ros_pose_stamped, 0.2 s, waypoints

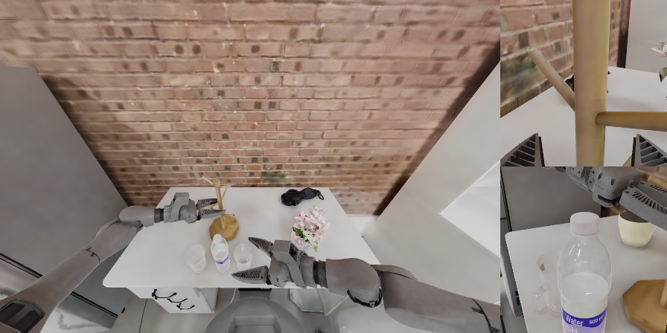R 298 46 180, 37 83 -42, 92 -40 0, 119. L 527 168 184, 42 -87 -27, -90 -43 0, 68. Base. Camera 51 26 721, 84 -1 -54, -1 -100 0
right_pose: {position: {x: 0.2982, y: 0.0464, z: 0.1798}, orientation: {x: -0.706, y: -0.461, z: -0.450, w: 0.294}}
right_gripper: {position: 0.1191}
left_pose: {position: {x: 0.5266, y: 0.1681, z: 0.1841}, orientation: {x: 0.675, y: -0.426, z: 0.510, w: 0.321}}
left_gripper: {position: 0.0683}
base: {forward: 0.0000, left: 0.0000, turn_left: 0.000}

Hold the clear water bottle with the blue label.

right_pose: {position: {x: 0.2985, y: 0.0464, z: 0.1798}, orientation: {x: -0.704, y: -0.457, z: -0.455, w: 0.297}}
right_gripper: {position: 0.1197}
left_pose: {position: {x: 0.5010, y: 0.2115, z: 0.2010}, orientation: {x: 0.677, y: -0.424, z: 0.509, w: 0.322}}
left_gripper: {position: 0.0697}
base: {forward: 0.0000, left: 0.0000, turn_left: -0.001}
